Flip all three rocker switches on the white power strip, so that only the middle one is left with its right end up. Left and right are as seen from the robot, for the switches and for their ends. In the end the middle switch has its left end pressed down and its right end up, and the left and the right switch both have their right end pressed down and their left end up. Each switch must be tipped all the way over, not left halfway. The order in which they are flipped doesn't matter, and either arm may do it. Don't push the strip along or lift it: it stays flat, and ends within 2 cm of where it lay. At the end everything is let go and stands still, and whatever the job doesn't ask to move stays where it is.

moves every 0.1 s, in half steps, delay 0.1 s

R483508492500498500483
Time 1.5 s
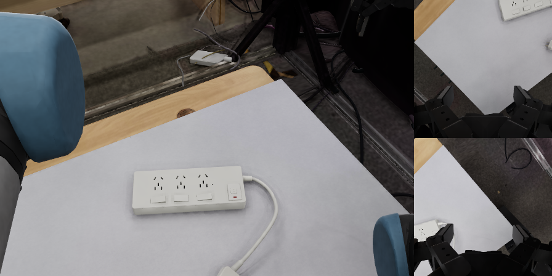C550 R569603389500600501597500477085 L433601317501600505597500478085

R467518484500496500483
R426540466500492500467
R400558454498488500481
R376572442498486500467
R374578440498486500481
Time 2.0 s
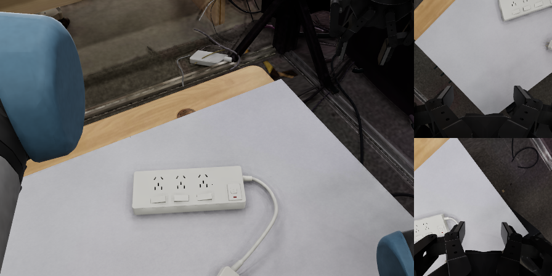C550 R552611383500600501599500484050 L433601317501600505597500478085

R373582438498486500468
R375586438498486500481
R378590441498486500467
R380594441498486500481
R384600442497484497484
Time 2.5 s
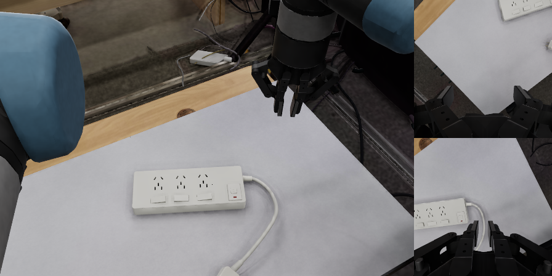C550 R524629370499600501600501495002 L433601317501600505597500478085

R388604441497484497500
R403610449499486498500
R414612455498488500500
R442604468498490500499
R463594475498492500499
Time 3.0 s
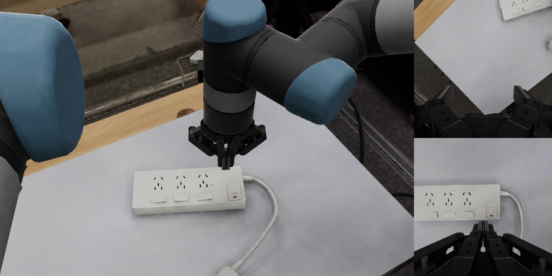C550 R501652360500600500600500505001 L433601317501600505597500478085

R487566487
R496548491
R503524495
R504514493
R504506493
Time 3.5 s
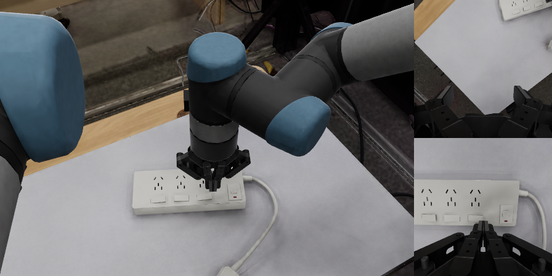C550 R499661359499600500600501507001 L433601317501600505597500478085

R505506495
R505506495
R505506495
R503504497
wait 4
R500508500
R498516501
R497524503
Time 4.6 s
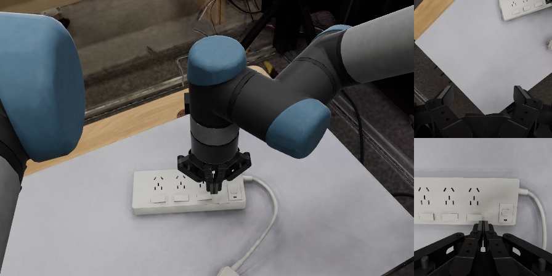C550 R500663359500600500600500507001 L433601317501600505597500478085

R497528503
R500524502500498500499
R500518500
R500510500
R500510502
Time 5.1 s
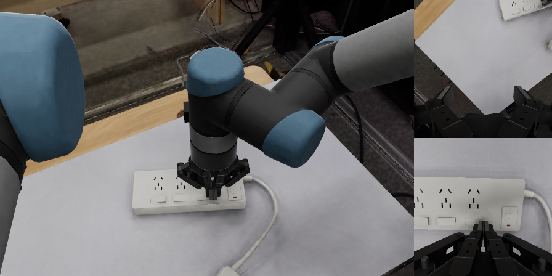C550 R499668359500600500600500508001 L433601317501600505597500478085

R500508500
R502506500
R502502499
R502502499
R502502499
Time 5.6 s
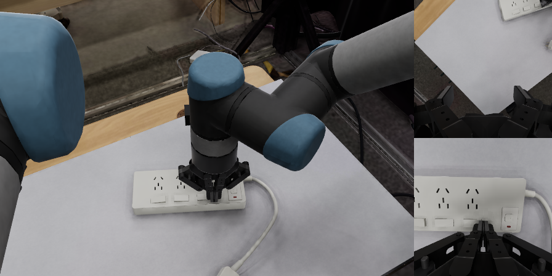C550 R500669359500600500600500508001 L433601317501600505597500478085

hold
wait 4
R498490501
R494478501
R469472499
R447472498
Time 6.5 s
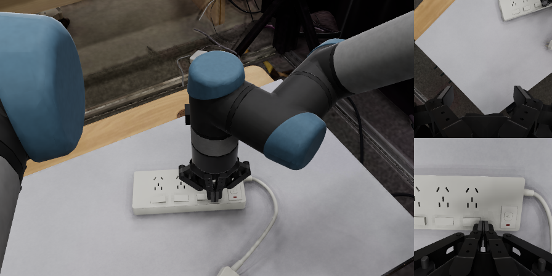C550 R499667358500600499600500508001 L433601317501600505597500478085

R422482498
R416492499
R422504498
R439510498
R465514500
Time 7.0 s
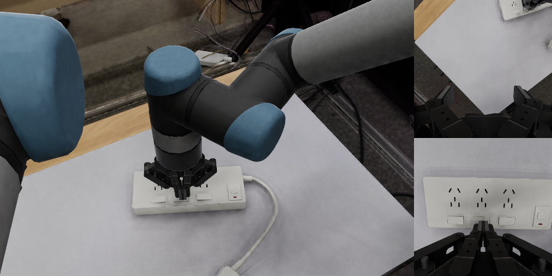C550 R483666357500600500600500508001 L433601317501600505597500478085

R479514501
R491510502
R493508503
R496504501
R498504500
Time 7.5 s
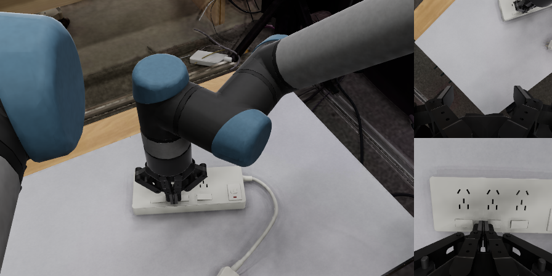C550 R481669358500600500600500508001 L433601317501600505597500478085

R500502500
R502502500
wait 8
R500492498
R500482500
R488482499
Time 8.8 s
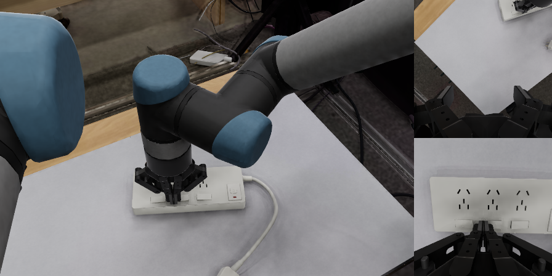C550 R481668357500600500600500508001 L433601317501600505597500478085

R475486502
R473498502
R481506504
R491510502
R493506503
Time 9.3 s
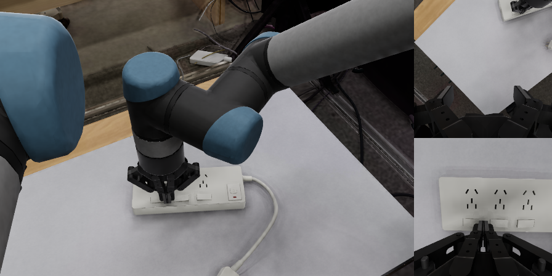C550 R478669357500600500600500508001 L433601317501600505597500478085

R496502501
R498502500
R500502500
R500502498
hold
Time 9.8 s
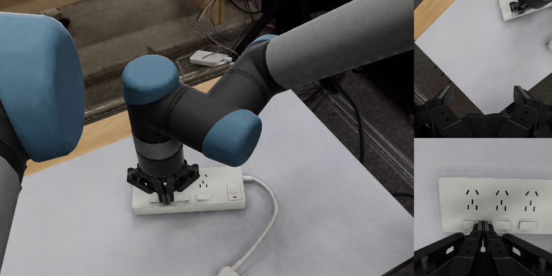C550 R478669357500600500600500508001 L433601317501600505597500478085

hold
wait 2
R500486500
R500470500
R500438500500500500520
R498416501500500500520
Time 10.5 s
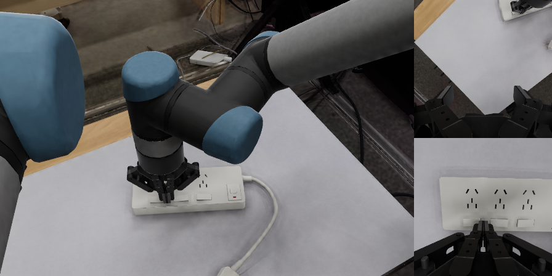C550 R478665357501600499600499508002 L433601317501600505597500478085

R497400503501500502540
R495400503501500502529
R495410503501500502540
R495424503502500500530
R495448503501500502540
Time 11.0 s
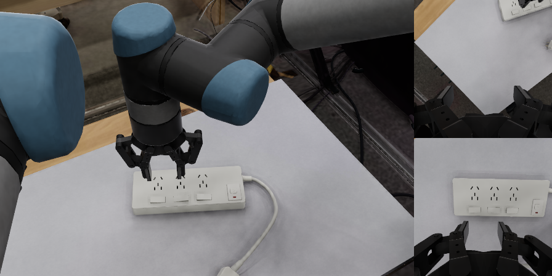C550 R478647357501600499600499508055 L433601317501600505597500478085

R495462503501500502530
R495478503500500502520
R497484503501500502509
R497490503
R497492503
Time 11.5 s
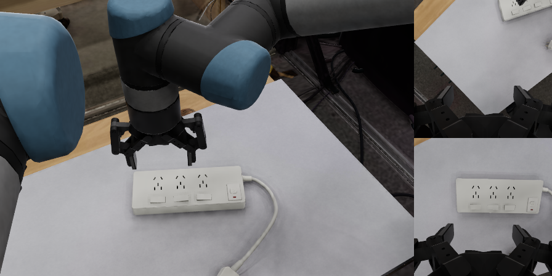C550 R478643357500600500600500508085 L433601317501600505597500478085

R497492503
R498492501
R498494501
hold
hold
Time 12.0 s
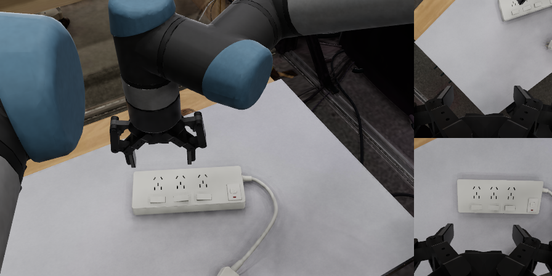C550 R478642357500600500600500508085 L433601317501600505597500478085

hold
hold
hold
hold
hold
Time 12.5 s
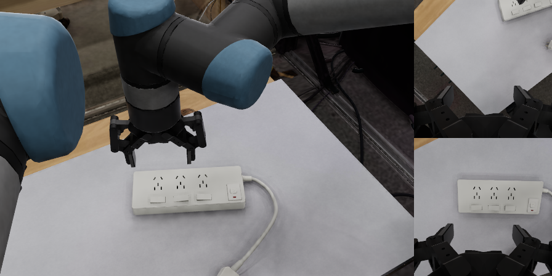C550 R478642357500600500600500508085 L433601317501600505597500478085

hold
hold
hold
hold
hold
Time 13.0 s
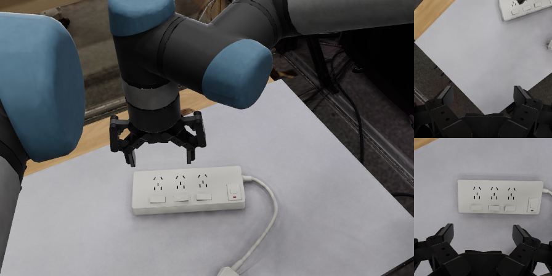C550 R478642357500600500600500508085 L433601317501600505597500478085

hold
hold
hold
hold
hold
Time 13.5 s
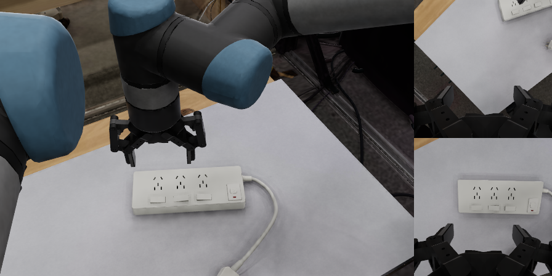C550 R478642357500600500600500508085 L433601317501600505597500478085

done
